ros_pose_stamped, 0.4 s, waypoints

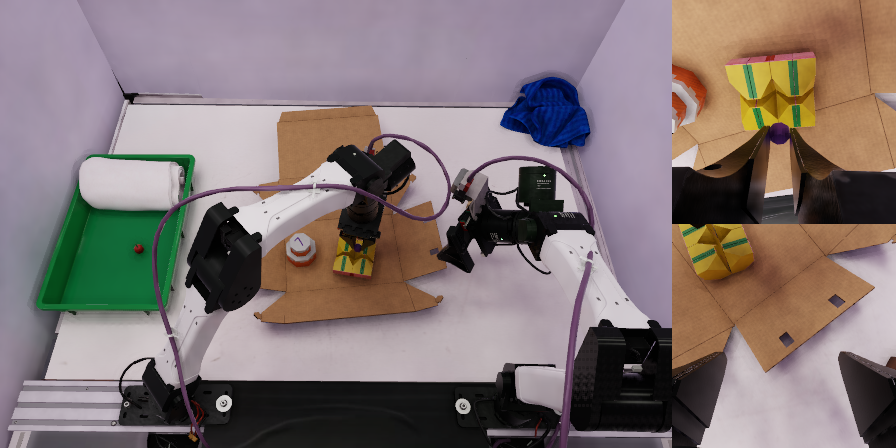R 289 -207 135, 41 70 -58, 86 -51 -1, 92. L 298 -30 94, 24 -6 -97, -27 -96 0, 16. Camera -178 9 943, 52 1 -85, 1 -100 0
right_pose: {position: {x: 0.2889, y: -0.2067, z: 0.1348}, orientation: {x: -0.775, y: -0.435, z: -0.396, w: 0.230}}
right_gripper: {position: 0.0924}
left_pose: {position: {x: 0.2979, y: -0.0303, z: 0.0935}, orientation: {x: 0.983, y: -0.133, z: 0.125, w: 0.016}}
left_gripper: {position: 0.0162}

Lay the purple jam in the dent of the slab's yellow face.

right_pose: {position: {x: 0.2887, y: -0.2067, z: 0.1346}, orientation: {x: -0.775, y: -0.435, z: -0.395, w: 0.231}}
right_gripper: {position: 0.0934}
left_pose: {position: {x: 0.2997, y: -0.0273, z: 0.0673}, orientation: {x: 0.984, y: -0.132, z: 0.121, w: 0.012}}
left_gripper: {position: 0.0000}
